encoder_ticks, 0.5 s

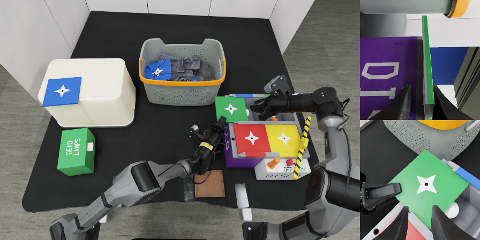R joints -18 100 -85 44 69 -73, 414 -288 240, 41 56 -72, 71 -69 -13, 23. L joints -59 147 -98 -38 -52 -64, 419 -192 120, 87 -49 -1, -1 -4 100, 20. Camera -4 -7 857, 50 -2 -87, 1 -100 2
1841,3182,1076,2544,2835,1220,23,1382,3726,932,1612,1454,1324,20

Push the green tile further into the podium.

2149,3312,889,2144,2808,1968,22,1370,3688,995,1604,1435,1292,21
